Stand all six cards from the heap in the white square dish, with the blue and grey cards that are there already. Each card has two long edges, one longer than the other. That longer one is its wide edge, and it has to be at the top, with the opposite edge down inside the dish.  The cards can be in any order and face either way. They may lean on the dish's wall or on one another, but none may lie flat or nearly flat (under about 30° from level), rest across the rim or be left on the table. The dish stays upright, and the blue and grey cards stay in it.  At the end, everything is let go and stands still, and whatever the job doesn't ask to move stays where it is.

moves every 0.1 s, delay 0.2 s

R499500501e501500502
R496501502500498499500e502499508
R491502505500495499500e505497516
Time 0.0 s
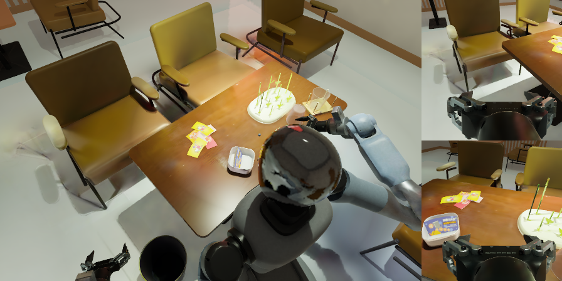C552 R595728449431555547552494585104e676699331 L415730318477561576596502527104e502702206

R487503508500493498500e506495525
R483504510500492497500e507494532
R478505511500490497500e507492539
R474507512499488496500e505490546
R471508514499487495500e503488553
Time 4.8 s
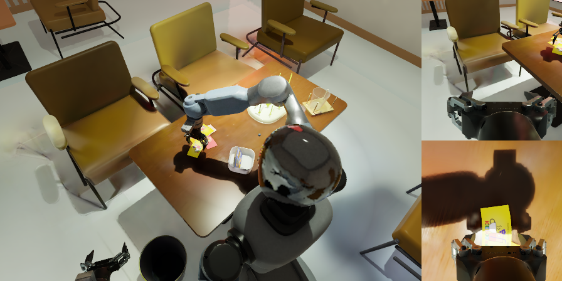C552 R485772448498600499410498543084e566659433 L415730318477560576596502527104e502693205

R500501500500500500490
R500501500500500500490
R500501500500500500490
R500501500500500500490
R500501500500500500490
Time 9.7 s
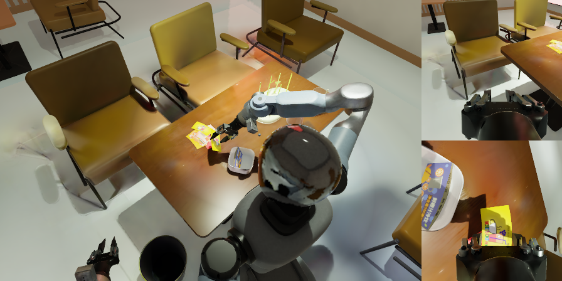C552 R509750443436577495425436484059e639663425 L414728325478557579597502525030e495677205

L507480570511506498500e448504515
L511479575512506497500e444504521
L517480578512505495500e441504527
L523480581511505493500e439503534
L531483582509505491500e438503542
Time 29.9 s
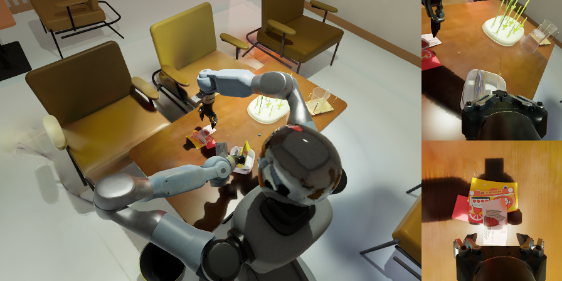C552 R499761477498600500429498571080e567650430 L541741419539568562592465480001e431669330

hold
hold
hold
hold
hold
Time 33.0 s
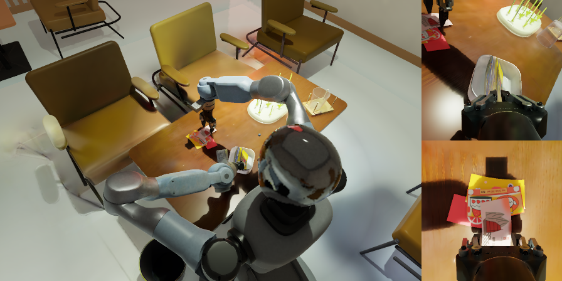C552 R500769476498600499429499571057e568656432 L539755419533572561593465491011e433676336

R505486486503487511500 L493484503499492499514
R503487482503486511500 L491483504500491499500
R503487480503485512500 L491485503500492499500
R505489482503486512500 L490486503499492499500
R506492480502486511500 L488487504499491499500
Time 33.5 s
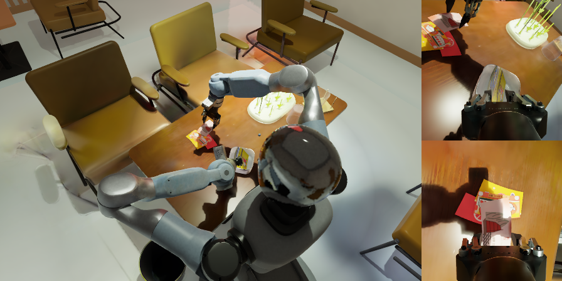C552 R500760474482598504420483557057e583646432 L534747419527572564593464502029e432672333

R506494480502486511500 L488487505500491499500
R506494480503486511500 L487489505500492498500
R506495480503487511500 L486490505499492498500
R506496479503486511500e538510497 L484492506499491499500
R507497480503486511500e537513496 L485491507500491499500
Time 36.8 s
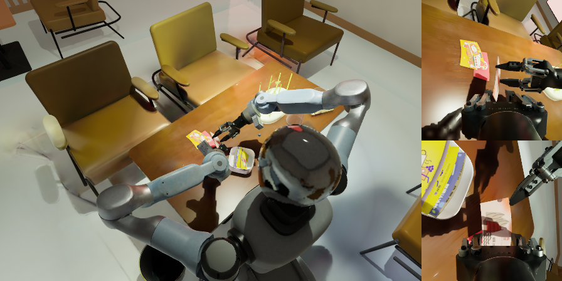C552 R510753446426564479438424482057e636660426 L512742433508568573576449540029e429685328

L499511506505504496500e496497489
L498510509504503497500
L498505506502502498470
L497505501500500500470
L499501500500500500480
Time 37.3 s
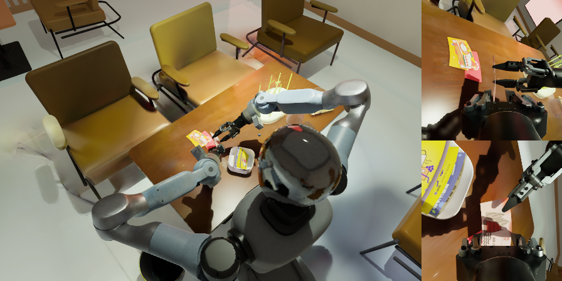C552 R510753446426564479438424482057e636660426 L513745437519560578575440528025e427688321

R500501500500501500490
hold
R501501500500500500504
hold
R501500500500500500518e499495500
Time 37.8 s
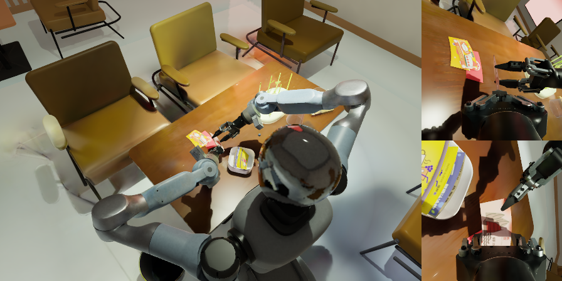C552 R510752446426564480438423482057e637660425 L512746437519560578575439528002e426688321

R502499500500500500518e499495499
R511489503501500500514 Le500487504
R520480505 Le501485505
R507484512505497496500
R490493517511493491500
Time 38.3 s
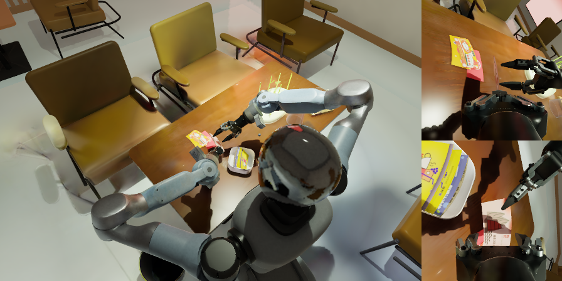C552 R513750447426565480438424482074e637659425 L512747437519560578574439528001e426687321

R479496517513491489500
R479500517513491489500
R479502515513492489500 L508489495500506503499
R480504514512492490500 L516477490500511506499e499473499
R486503509508495494500 L513477493501509504499e499477499
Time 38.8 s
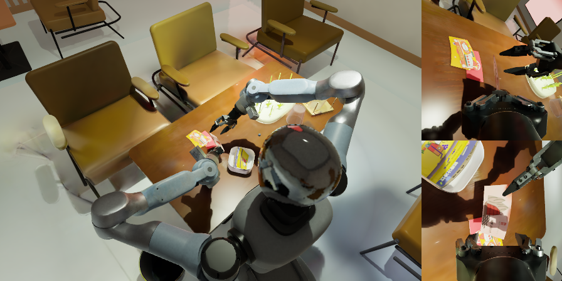C552 R508749454441580485430441461074e625650428 L513746436520560577575440527001e426684322

R487504509508495493500e466482501 L515479491501510504499
R485507511510494491500e457479500 L520480487501512506499
R486502509508495494500 L516481491502509505499
R489505510508495493500 L519487489501510505499
R486509512511494490500 L525489485500513506499
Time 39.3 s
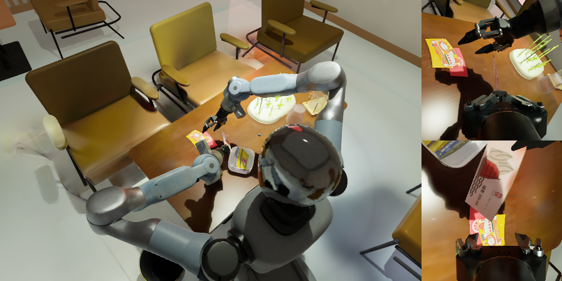C552 R501751458454588493428458445074e607642430 L521737431529562573584447512001e426675321

R486506506508494493500 L521489489501510504499
R488507507507495494500 L519497490501509503499
R489510509508495493500e465492494 L521504487500510504499
R487509505508494493500e463491493 L521506487500510505499
R495504506505497496500 L512503493501505503499
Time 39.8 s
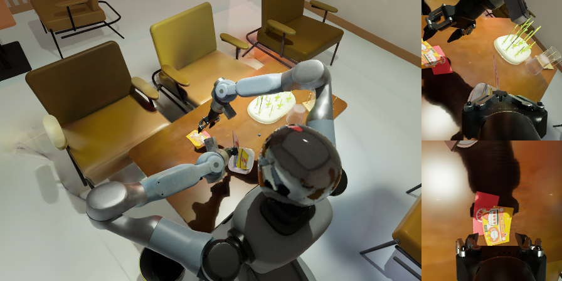C552 R494755463467594504429478433074e592639429 L533733425537564567589454495001e428670324

R497503506504499497500 L507506496500504502499
R498507505504498496500 L506510496500505502499
R495507503504497497500 L505511497500505502499
R497505504503498497500e483495494 L503510497500503502499
R498503503503499498500e484494493 L503508498500503502499
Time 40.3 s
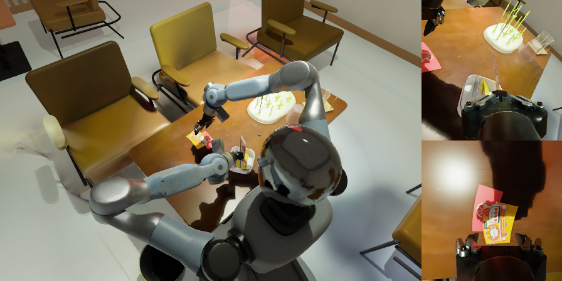C552 R491758465474596510432490427074e580637427 L540736421541565563590459484001e429669327

R498501503503499498500 L503507498
R499501502 L502506499499502501499
R498502501501499499500 L502506499
R499502502501499498500 L501505500500502501499
R499502502502498498500 L501506499
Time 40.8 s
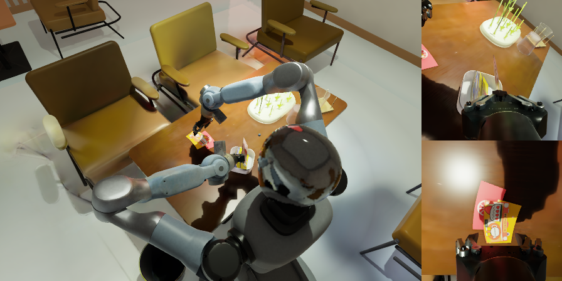C552 R490760466477596514434495425074e575636426 L542739420543567561590461480001e430669328

R499501502 L500505500
L501503500
hold
hold
hold
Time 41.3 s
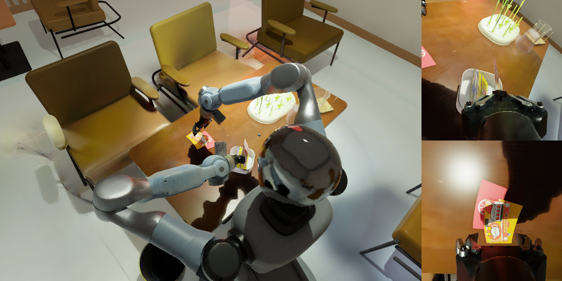C552 R489761466479597515435498424074e573636425 L542741419543567560590462478001e430670329

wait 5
L499506500501503498505
L499512500503506495500
R500513500 L498527499501503497500
R499526499 L501537498
R501535497 L506538496
R501525498 L504529497
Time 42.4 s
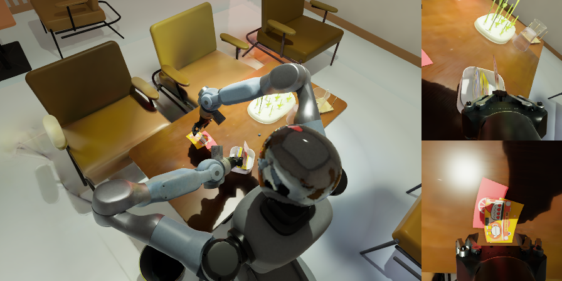C552 R489763467478596516435498424074e572637426 L542747420549563560587459473002e429675327

R502513499 L503519498
R500505500500501500495 L502508500500500500514
R500503499500501500495 L501503499500500500510
R501502499500500500490 L500500500500500500507
R501501498499500500490
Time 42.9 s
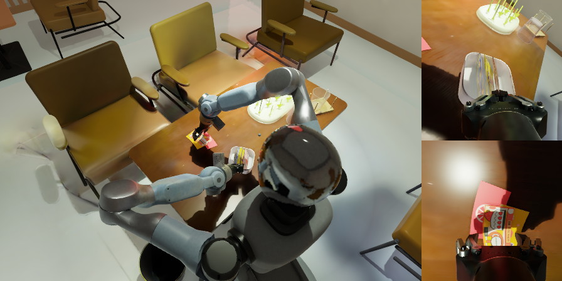C552 R489772467479596516435498424072e570642428 L544758419549564560587459473007e430681331

R501502498499500499490
R501502499499500499490
R501501499500500500490
R501501499500500500490
R501501499500500500491
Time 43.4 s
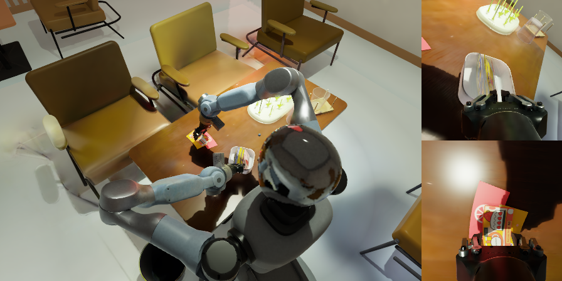C552 R489772467479596516435498424058e569642428 L544758419549564560587459473011e430681331

R501501499500500499495
R501501499500500499495
R501486499500500500495 L494488494
R501471499500500500505 L489476488
R501469500499508499500 L491474494504505505519
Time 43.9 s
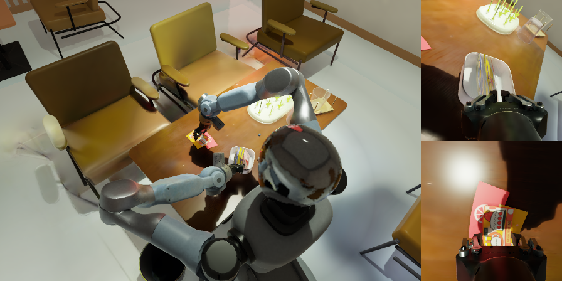C552 R489771466479597516435498424057e569642427 L544758418549564559587459473011e430680330

R502477499498515498500 L495481501507509511519
R504484498498517498500e499494496 L495484505508510513514
R505483500499517498500e501496498 L495486504508510513500
R505484498499518498500 L494487505508510513500
R505484498499518498500 L493488504508510513500
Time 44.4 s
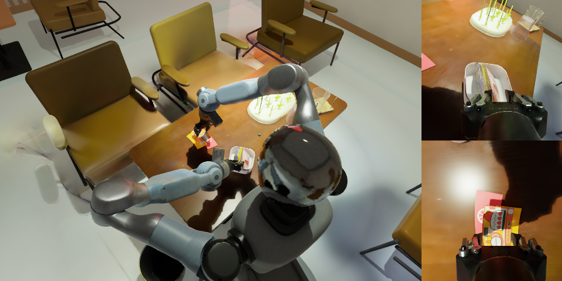C552 R493762464487598515420499440057e570636425 L540749417546566559588474461029e429670327

R507486497499517497500 L492488505508510513500
R508487499499518497500e504501502 L492489505507510514500
R509488498499518497500e506504505 L491489506507510514500
R508490495497518499500 L490489508508510513500
R508491495498517498500 L489491508508509513500
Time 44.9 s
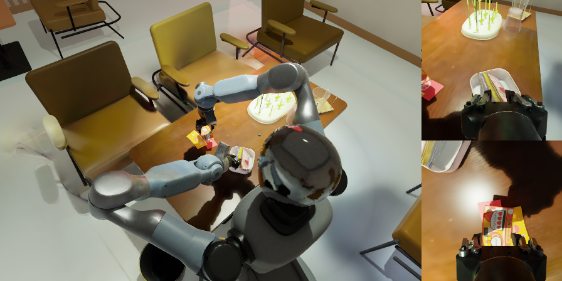C552 R499756462499599515405504469057e570634423 L537744418541569560582501443030e431660327

R510490497498518497500 L490492507508509513500
R509490496499518497500 L490492506508510513500
R510491497499518498500e505503503 L489492507507510514500
R511492496498518498500e506504504 L488493508507509514500
R510494495497518498500 L489493509508509513500
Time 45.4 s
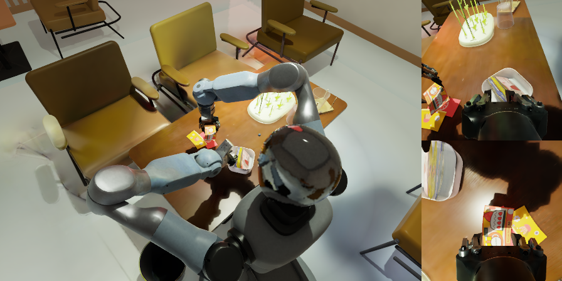C552 R504753459508599509400508498057e570635424 L533740421536569563569525432030e433652326

R510494495498518497500 L488495508507509513500e512476500
R511495495499518497500 L488495508507510514500e514474500
R512495496499518497500 L488494509508510514500
R513495495498518497500 L488495509507509513500
R513494497498518497500 L489497509507509513500
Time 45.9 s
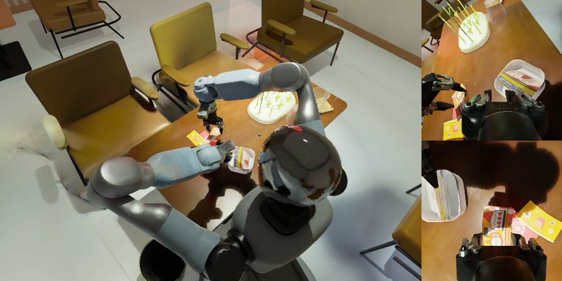C552 R511751454516599500407515532057e572636425 L527738424530569566545551427030e439641327

R512495497498518497500 L489497511508510513500
R512495496498519497500 L490499510507510513500
R513495496498519497500e502494497 L490499511507509514500
R507496499500511499500e499493495 L494498507504505508500
R506495501501509499500 L496499506503505507500
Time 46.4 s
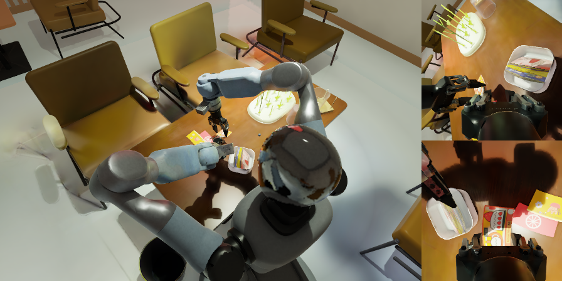C552 R518749451521597489423523560057e573636425 L522737429526566570518568429030e443634328

R506495496499511498500 L495500507505506508500
R508497497499511498500 L495500507505506508500
R503497500500506499500 L497500504502503505500
R503497500500505499500e496494495 L498499504502503504500
R502496499499506499500e495492494 L498500505503503504500
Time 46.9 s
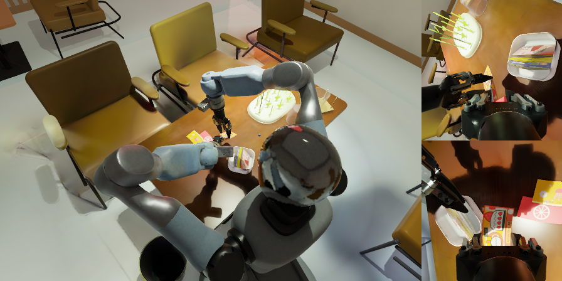C552 R522748449522596484436527572057e574634424 L519738432524565572503574433030e447631330

R504496501500507499500 L498501505502503504500e499503502
R503496501500507500500 L499500504502504505500e498504502
R503496500500506500500 L499500504502503504500
R503496499500506499500e497493494 L498500504502503504500
R501497499500504499500e493492493 L499501503502502503500
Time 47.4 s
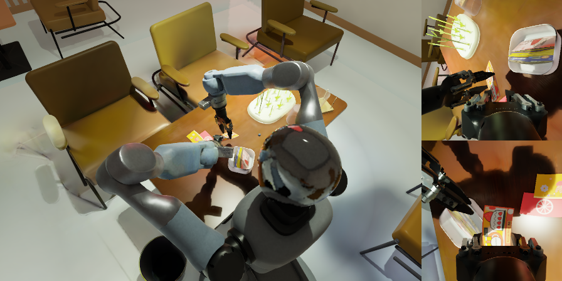C552 R524747448521596480444529578057e573633423 L519738434524564574493577436030e448631331

R500497502
R499497502 Le497503499
R498497502 Le497503499
R498498502
R498498501
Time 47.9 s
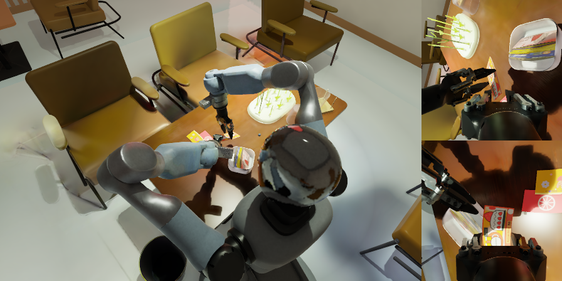C552 R525747448522595479448530580057e572631422 L518738435523563574489578438030e448631331

R499498501
hold
hold
hold
hold
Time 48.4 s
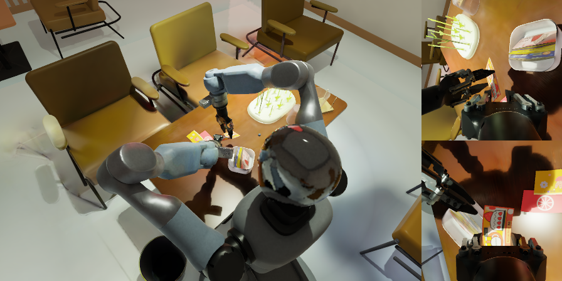C552 R525746448522595479448529580057e572631422 L518738435523563574489578438030e447633332

R500500500500500500490 L500504503508500499500
L500509507516500499500
R500500500500500500504 L500517501513500498500
L502514501509500497500
L501509505509499497500
Re495496496 L501509505509499497500
Re494496495 L502510507507499498500
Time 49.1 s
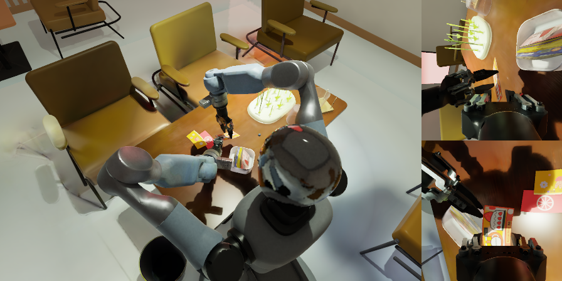C552 R525746448522595479448529580057e572631422 L519740439525543587492590457030e443643336

L502510511505499498500
L502505508503500499470
L500502503501500500470
L500500501501500500480
hold
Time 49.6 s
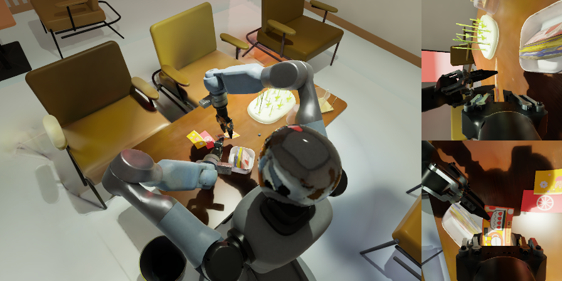C552 R525746448522595479448529580057e571630421 L520744442525534591495594466011e442652340

R500500500500500500490
hold
R499500500500500500504
R499499500500500500520
R499498500500500500520
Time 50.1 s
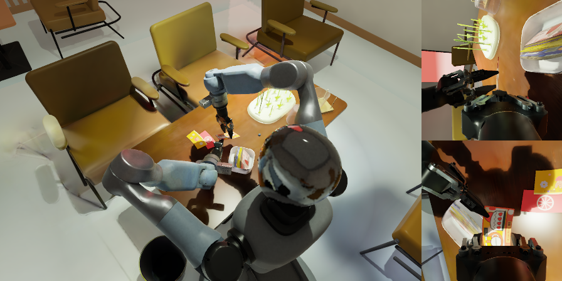C552 R525747448522595479448529580057e571630420 L520743442525533591495594467001e442653341

R496485503500500500515
R493473506
R487479510502493502500 L503499497496496494499
R485492510503486503500 L506499493492493488499
R484499506503484503500 L511496491491493485499
